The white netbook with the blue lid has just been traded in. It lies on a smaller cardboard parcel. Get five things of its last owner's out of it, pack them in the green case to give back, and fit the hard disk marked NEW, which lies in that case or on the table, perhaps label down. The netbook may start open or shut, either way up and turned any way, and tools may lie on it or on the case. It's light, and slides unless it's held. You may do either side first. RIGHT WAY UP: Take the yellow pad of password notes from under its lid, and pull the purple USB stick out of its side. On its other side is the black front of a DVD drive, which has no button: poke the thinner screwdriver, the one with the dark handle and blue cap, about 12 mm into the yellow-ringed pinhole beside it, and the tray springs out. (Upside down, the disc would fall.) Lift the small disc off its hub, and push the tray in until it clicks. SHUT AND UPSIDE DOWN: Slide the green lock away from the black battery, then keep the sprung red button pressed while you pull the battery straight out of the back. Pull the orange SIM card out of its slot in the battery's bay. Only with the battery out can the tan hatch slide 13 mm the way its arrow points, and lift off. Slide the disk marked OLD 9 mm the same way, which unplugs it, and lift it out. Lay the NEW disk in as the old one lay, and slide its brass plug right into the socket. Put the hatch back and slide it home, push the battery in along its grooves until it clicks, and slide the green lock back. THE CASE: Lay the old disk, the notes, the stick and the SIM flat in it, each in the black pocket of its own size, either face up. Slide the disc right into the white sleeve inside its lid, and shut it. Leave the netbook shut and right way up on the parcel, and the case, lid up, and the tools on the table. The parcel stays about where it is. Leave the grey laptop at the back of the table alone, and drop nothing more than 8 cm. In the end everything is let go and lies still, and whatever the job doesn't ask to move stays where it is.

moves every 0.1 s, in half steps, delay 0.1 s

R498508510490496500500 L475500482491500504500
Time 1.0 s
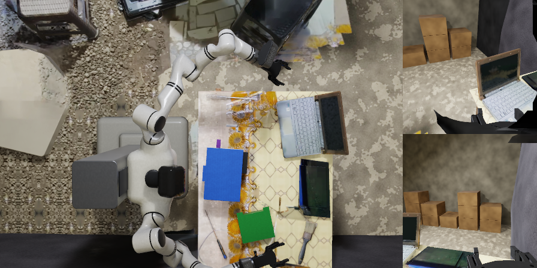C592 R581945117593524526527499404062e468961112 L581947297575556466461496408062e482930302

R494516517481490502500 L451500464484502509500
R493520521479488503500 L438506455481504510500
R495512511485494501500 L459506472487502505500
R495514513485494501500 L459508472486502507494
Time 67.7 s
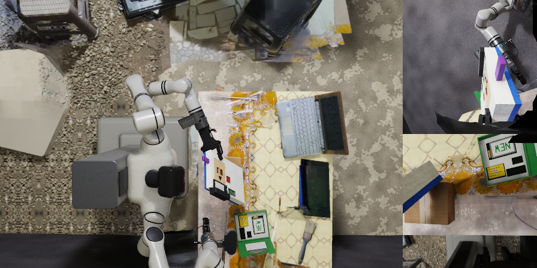C592 R497962143491598518497517402028e468869092 L510945210539502408425559470035e427960283

R502496500 L501492496538500406490
L501490496538500404490
L501490496536502404490
L503522503520496447490
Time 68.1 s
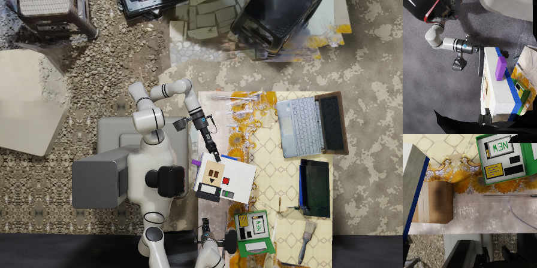C592 R497961143490598516497516401029e469869093 L510945210539502408477597492035e430964277

L506552508503488488490e459498466
L508560512496484501490e449490472
L509558514495484503490
L511562515498484502490
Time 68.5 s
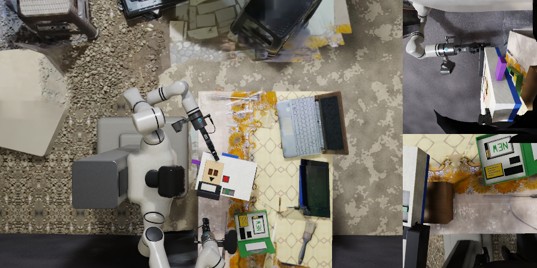C592 R497961143490598516497516401029e469869093 L511953211544501410501600502035e424964270

L508558512498486502490
R497500530 L506550510496488501490e474488490
R497500559496500501500 L505548507496488499490e475486502
R495500577 L505552513498488502490
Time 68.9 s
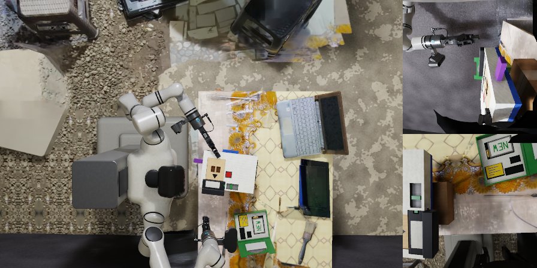C592 R497961144490598515495515401029e470869093 L512966213553501415501600501035e419963264

R494500552 L504532509498492502490
R493502550498498502500e551514528 L500518498
R494502562495500503500e566516544 L499518496e497494524
R493502576495496503500 L500524498e499492533
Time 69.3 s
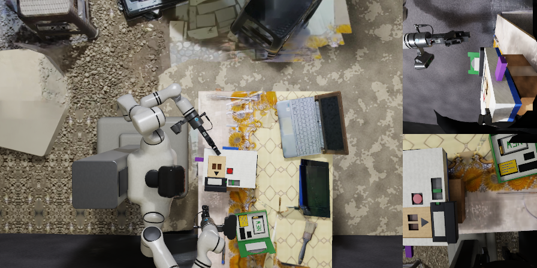C592 R496961158490599513494512401029e483871100 L513976215558501418500600502035e417962264

R495502550 L499514504
R493502550 L500506500
R494502562496500501500 L499500496
R493500576495498503500 L499502496e499494520
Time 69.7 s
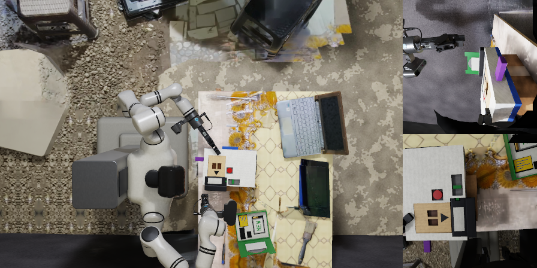C592 R495962170488599510494509401029e493872110 L513980216558502418500600502035e417962268

R495500550 L501498496e498492526
R493506548496498501500 L500502502
R494508560 L500502502
R491510574496498501500 L498506498
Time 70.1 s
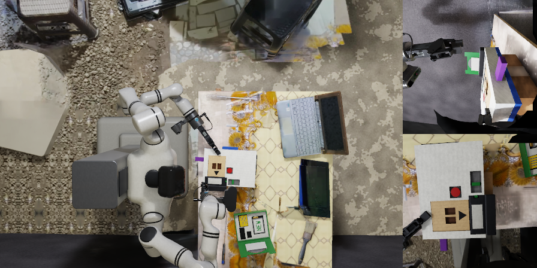C592 R495962181487599507494506400029e499873123 L513981215558501418500600501035e417961270

R493506548e521514554 L498504498
R492514545497498503500e519520553 Le500494518
R493520556495500503500 Le499492520
R490522561
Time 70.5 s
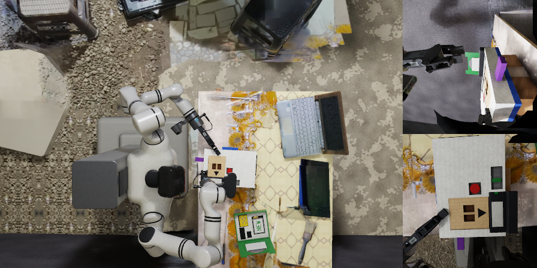C592 R494963191486599505494504400029e503875135 L513981215558500418500600500035e418961271

R491514539
R495514530498500502500
R497514530
R493514529
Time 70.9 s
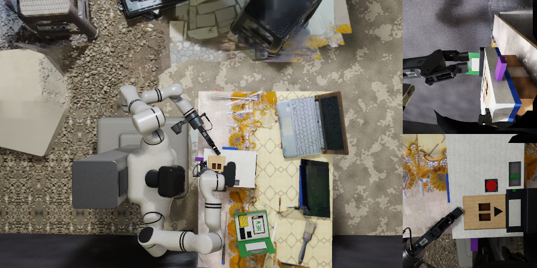C592 R493967201486599503493502400029e504877146 L513981215558500418500600500035e417960273

R496512526498500502500 Le500494516
R497510522 Le500494516
R496508516
R497508512
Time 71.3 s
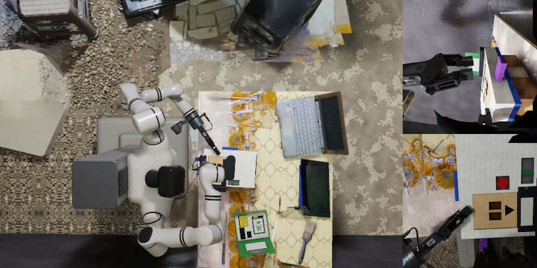C592 R493969206485599502493501400029e504879152 L513981215557500418500600500035e417959275

R499508512
R499506514
R497504514500500502500
R498504508
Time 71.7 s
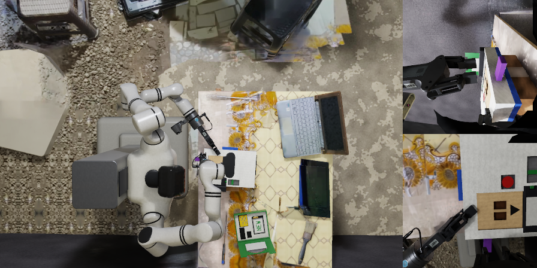C592 R493971208485599502493501400029e504880155 L513981215557500418500600500035e417959275

hold
hold
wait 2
R494528501
R489558502500498500500
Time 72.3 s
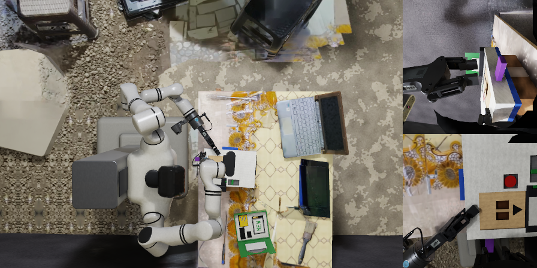C592 R492972209484599501493500400029e504881156 L513981215557500418500600500035e417959275

R490548500
R493530503
R495526503
R496520499500500500477
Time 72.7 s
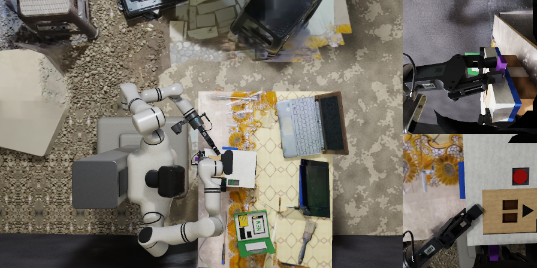C592 R491980209484599501494500400029e505884157 L513981215557500418500600500035e417959275

R498508500500500500477
R500500502500500500486
R500500500500500500491
R500500500500500500491
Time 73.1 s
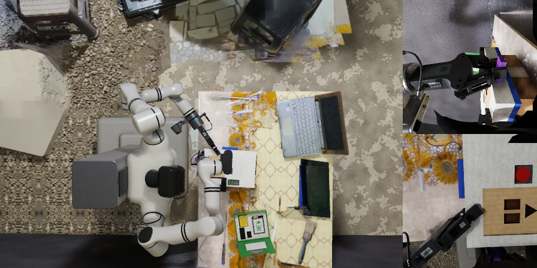C592 R491982209484599501494500400017e505885158 L513981215557500418500600500035e417959275

R500500500500500500491
R492500500
R483500502
R475500502
R473500502 Le502496511
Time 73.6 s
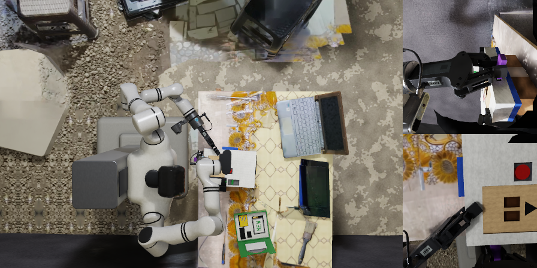C592 R489982209485599501494500400017e505885158 L513981215557500418500600500035e417959275

R481470496500496500490 L500500500500500500520e501496513
R488440491502494500490 L502500500500500502520
R497452495 L502498500498500502516
R509474469500484498490
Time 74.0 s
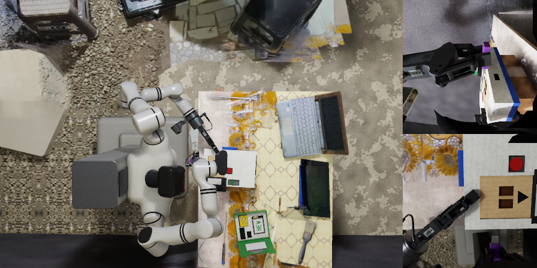C592 R485975208484599501497500400017e504881156 L513982215557501418500600501052e418959276

R515480444498470498490
R515484452500478498490
R517484453501478496490e510504455
R519482443501470496490e510504447
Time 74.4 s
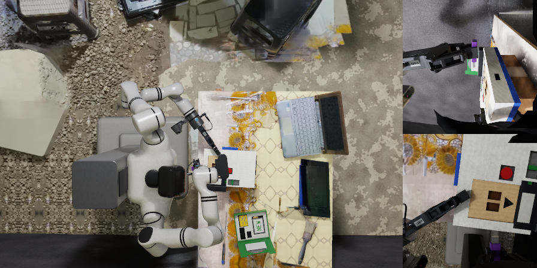C592 R487971200486599498514500401017e504879150 L513981215557500418500600500054e418959277

R517488453500480498490
R515486452500480498490 L485500521
R518482440500470498490 L469500544
R517486453500478498490 L473504539
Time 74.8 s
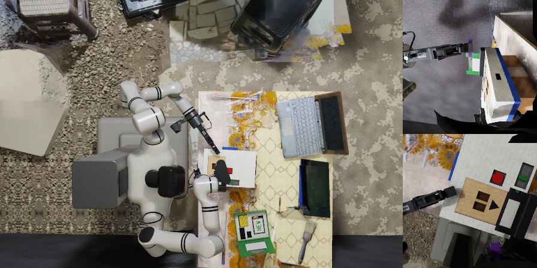C592 R490968189488599495534500406017e505879141 L511981218557499418500600499054e417958277

R517486453500478498490 L490496537505498513495
R517482442500470498490 L500488543509496523495
R517486453500480498490 L502492537511498517500
R519488453500480498490 L510492529512498521481
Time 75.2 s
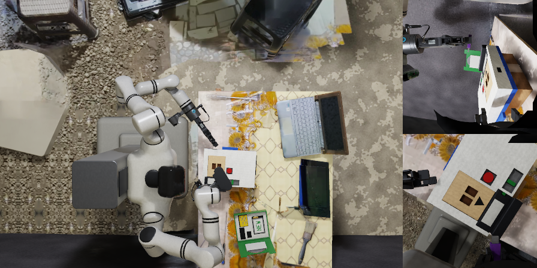C592 R493965178490599493551499414017e504878132 L510979225558507419491600502050e414952283

R522488441500470498490 L520486529514496530482
R517492451498480498490 L515490524512498519488
R523498454498480498490 L513492524514498520482
R531504446500470498490 L519486527512498529483
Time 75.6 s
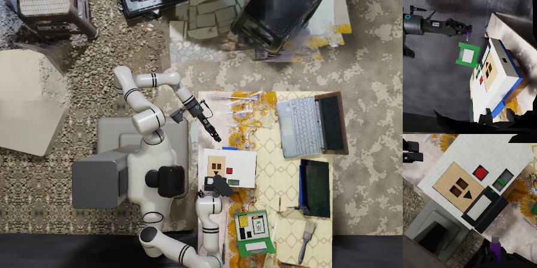C592 R497964169493599491566498425017e503879124 L513976230558522422473596507029e414944293

R527504453500480500490e495522458 L515488524512500519489
R530512458498482500490e500528465 L514492520514500518500
R539522454498474502490 L514490518513498524500
R535524455498478502490 L516488518514498520500e540440548
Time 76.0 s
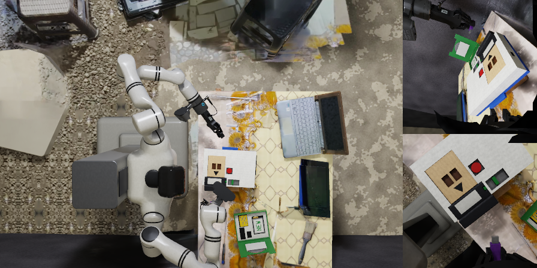C592 R503965159495599489580497440017e502882116 L517974235554537425456589512016e419933304

R536526457500480502490 L513492513514498520500
R543530454498476502490 L514490509514498522500
R546530453498480502490 L515490507514498522500
R543530456498478502490 L512492501514498522500
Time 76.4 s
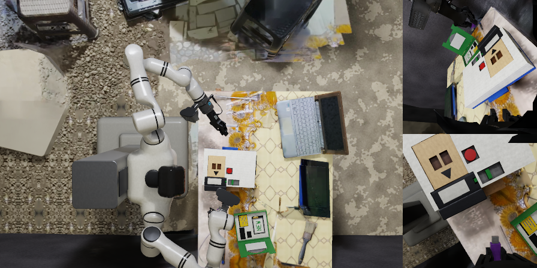C592 R512971150496599487589498455017e501887111 L520971237549551429441579516016e429920313

R543534454498476502490 L512494494514498522500
R541532456498478502490 L512492492514498520500
R543532456498478502490 L512494482516496518500
R545534455498476500490 L511496470516496520500
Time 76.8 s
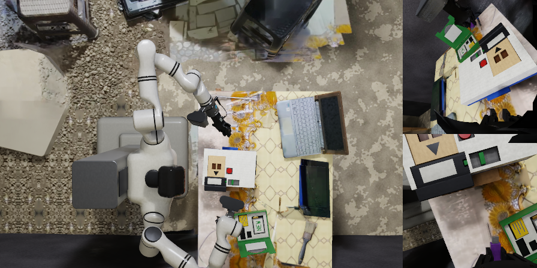C592 R521977141498599484596498473017e501892107 L522970235542563435427566517016e444903316

R543532456498478500490 L513492468517498516500
R543532456498476502490 L514492456517496514500
R545534457498476502490 L511494443517496514500
R541532456498478502490 L514488438516502510500e599490463
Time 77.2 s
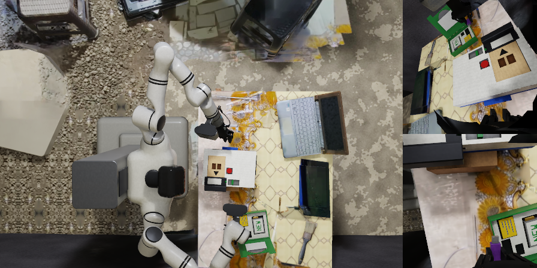C592 R529982133500599483599498490017e500895105 L523972230535575444416551516016e460890313

R543532456500476502490 L511494435514500511500e602510458
R545534455500476502490e498532491 L505500431512494517500
R541532456498478502490e499532494 L503498433512496517500
R521520478498488500490 L502500429514496520500
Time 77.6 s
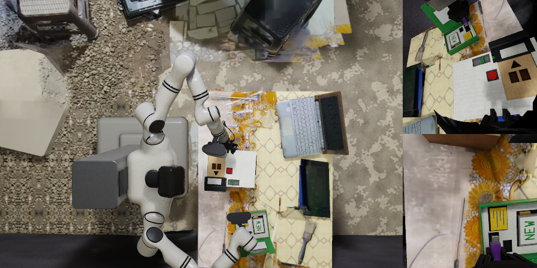C592 R538988124502598481600500509017e500900103 L526971218528584453410539516016e481889304

R505508495 L499504424515494524500
L497502432512498519500
L495504433512496519500
L498506438514492522500
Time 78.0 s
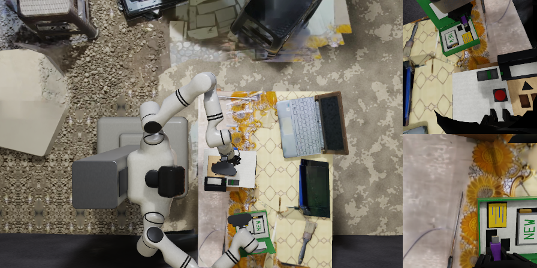C592 R541991121503598481599500514017e500902103 L528971204517592464404523513016e500889285

L496504437510494519500
L492504463508498512500
L494504472506498510500
L498504473506496510500e515514452
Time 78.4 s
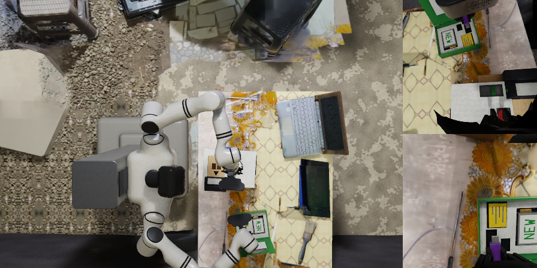C592 R541991121503598481599500514017e500902103 L528971194508595471401511510016e507889269

L497504469506498510500e514516450
L495506476506500510500
L496504481505500507500
L497502485503498505500
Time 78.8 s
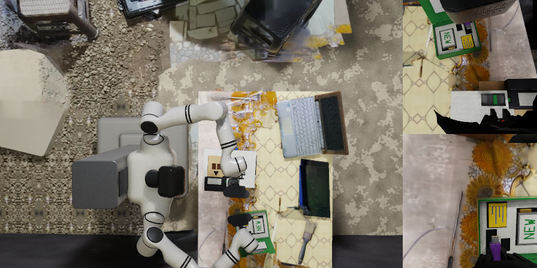C592 R541991121503598481599500514017e500902103 L528972190503597474400505508016e509891261

L497502485503498505500
L499502485503498505500
L499504485505498505500
L498504491
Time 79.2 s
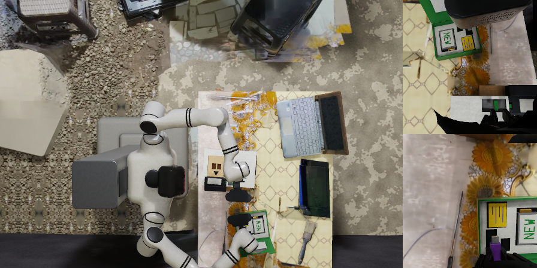C592 R541991121503598481599500514017e500902103 L528972187500597476400502506016e510891256

L495502495
hold
hold
hold
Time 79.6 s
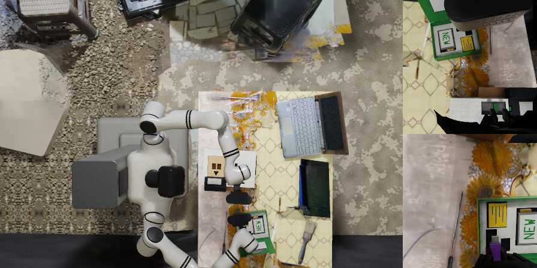C592 R541991121503598481599500514017e500903103 L528972185499597478400500506016e510892253

hold
R502518498 L499518496
R503536495 L500534490
R499536494 L498534489
R499524496 L497524493
R498512498502500502514 L505512497498502502495
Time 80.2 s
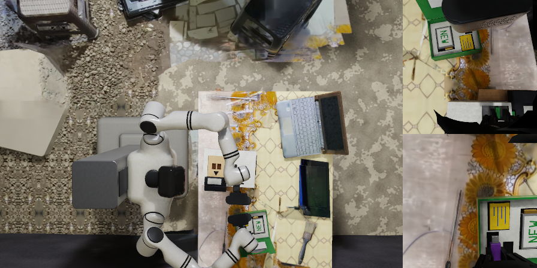C592 R542996120503598481599499514017e500905102 L528977184499598478400500506016e510894251

R498506500502500502509 L510504500500502502495
R498502502500500500506 L516500500
L517500498
R499478504 L507500497
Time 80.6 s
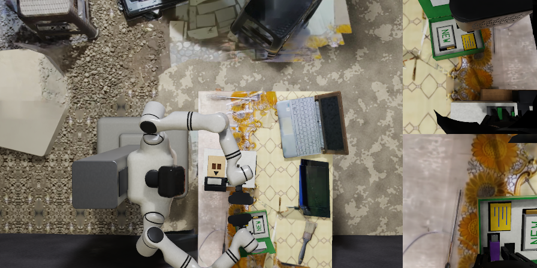C592 R541997120503598481599500514026e500905102 L530978184498598478400499506012e510895250

R499456506 L497500497
R496446526502514498500 L497482503
R489448541502526498500 L500464508
R486460544502528498500 L494454527486500499488
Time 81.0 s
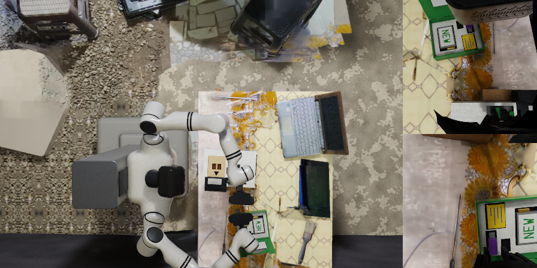C592 R540989123502598482600499506026e500902103 L530976184498598478400499506012e510895252

R485472540503526497500 L483454545475500501488
R487482530502520498500 L492464554477496501500
R487482532502520498504 L495498550478496499500
R486480536502526498500 L486528552473498500500
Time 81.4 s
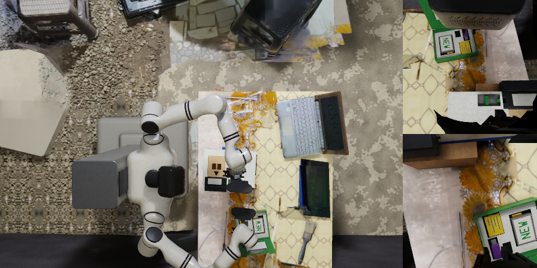C592 R537984130500599483599497487026e501899106 L526969191497593464400500508000e508894269

R488482534502520498500 L488536555479496501500e465556601
R486480536502524498500 L497518530489496502500e480534551
R482476543502532498500e510502519 L500506508
R480474551505534497500e512500521
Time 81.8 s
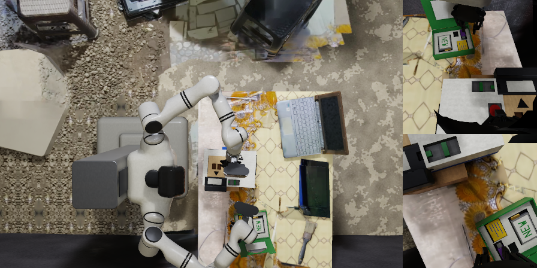C592 R535981136499599485595496469029e503898108 L524974198496588454400499507000e503901284

R481476549503534497500
R479474547502534498506
R481474549504534499506
R481474549505534497506
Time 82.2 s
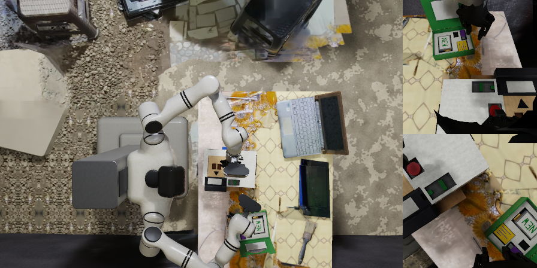C592 R531976145498599488583495444031e505897112 L524974198496588453400499507000e503901284

R481474549503534497500
R479474548502532498500
R479474548502532498500
R479476547503534497500
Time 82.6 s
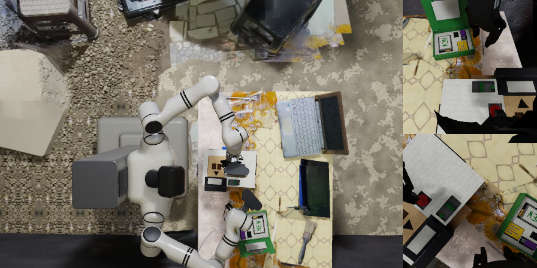C592 R527970156497600491562495422036e506894117 L524974198496588453400500507000e503901284

R477480546505534497500
R473484545505532497500
R471488545503534497500
R468494542503534497500
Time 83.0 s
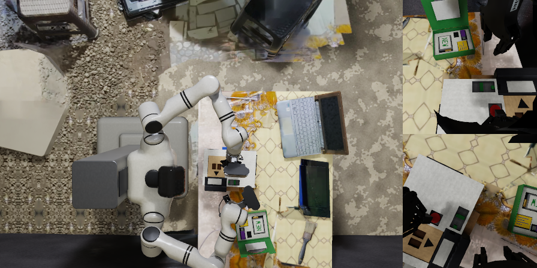C592 R523967163497600495541496409036e507892120 L524974198496588453400500507000e503901284

R466500540505532497500e505506513
R464506533504530499500e506510510
R468512525502526498500
R471512520502520498500
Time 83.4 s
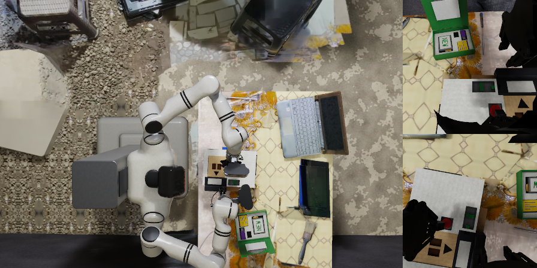C592 R516967172499600498514498401036e507892123 L524974198496588453400500507000e503901284

R483506511500508500500
R488504509500508500500
R487504511500512500500
R485504511500508500500
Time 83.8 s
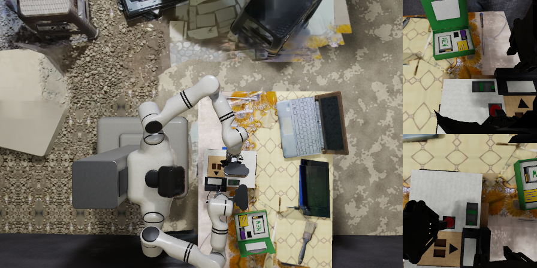C592 R512968174499600499503499400036e508892124 L524974198496588453400500507000e503901284

R486504509500508498500
R486506509502508498500
R488504509502508500500
R490504508500508500500
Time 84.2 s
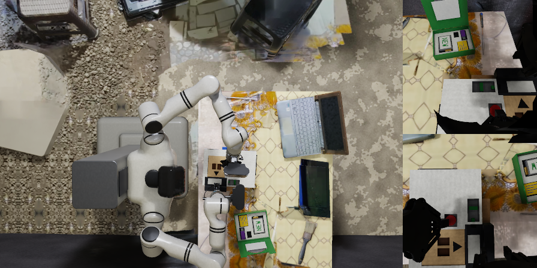C592 R510969176500600500498500400036e508892124 L524974198496588453400500507000e503901284

R493504505
R497500503
R500500500
hold
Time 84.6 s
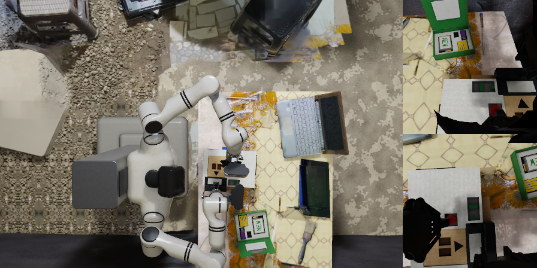C592 R509970177500600500494500400036e508892125 L524974198496588453400500507000e503901284

R500516500 L502510492
R504532501500498500500 L502518484
R500534500 L498520483
R498526500 L497516485
R498514502 L498514491
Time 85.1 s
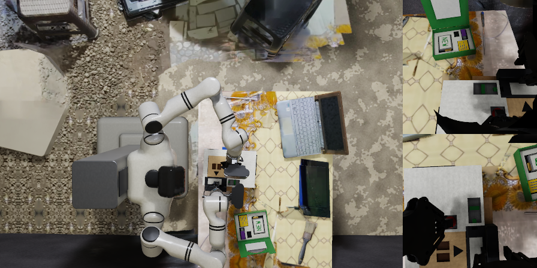C592 R509975177500600500494500400036e509894125 L525976196497588453400500506000e504903282

R498506500 L497510495
L497510497
L496512499
R500500500500498500473 L496508499
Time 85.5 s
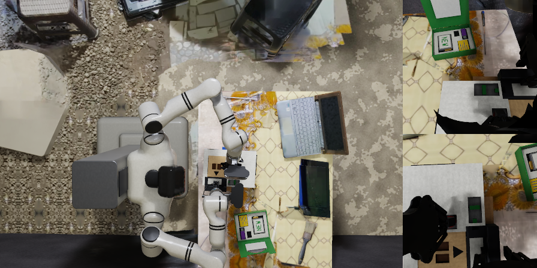C592 R509976177500600500495500400036e509895125 L525978195497588453400500506000e505904282

R500500500500498500473 L496506501
R500500500500500500482 L495506503
R500500500498500500488 L495506503
R500500500498500500488 L495506503
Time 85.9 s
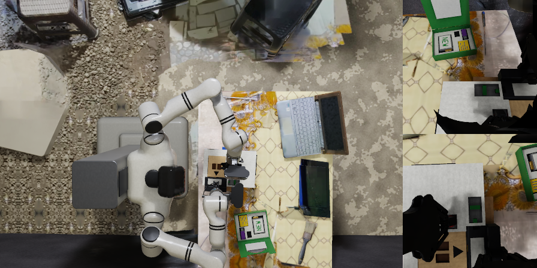C592 R509976177500600500495500400022e509895125 L525978195497588452400500506000e505904282

R500500500500500500488 L495506503
R499500487 L495506503
R499500477 L495506503
R497500458 L495506503
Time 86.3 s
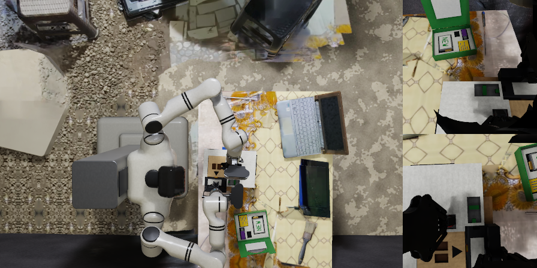C592 R509976176500600500495500400022e508895123 L525978195497588452400500506000e505904282

R497500448 L495506503
R497500448 L495506503
R498500456 L495506503
R498500465 L495506503
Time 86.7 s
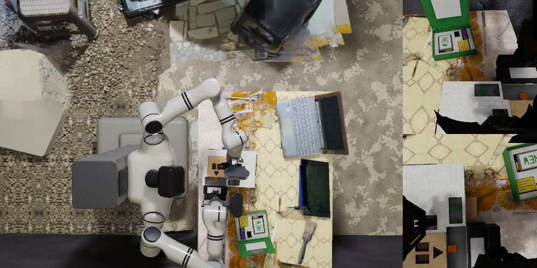C592 R508976167500600500495500400022e505895115 L525978195497588452400500506000e505904282

R501498480 L495506503
R499498494 L496500507
L496492509
L495488511
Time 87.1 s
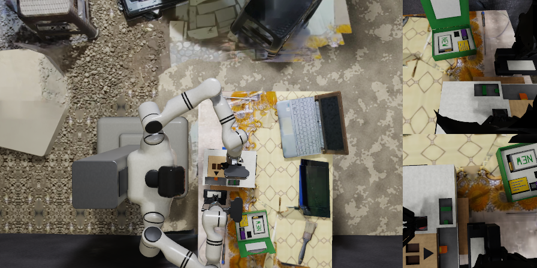C592 R508976163500600500495500400022e504895111 L525978195497588452400500506000e504904282

L498488510
L498488508
L498488508
L499488506
